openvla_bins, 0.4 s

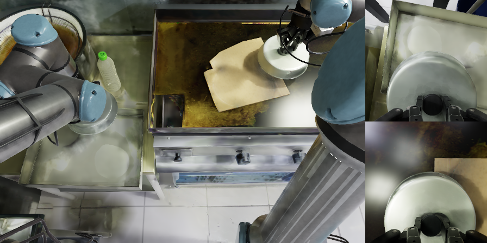R 348 -243 836, 0 41 91, -97 23 -11, 33. L -301 -57 793, 0 41 91, -98 16 -7, 33. Camera 926, 0 -41 -91

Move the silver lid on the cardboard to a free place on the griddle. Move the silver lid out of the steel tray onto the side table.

184 114 140 128 128 128 1 146 44 141 128 128 128 0
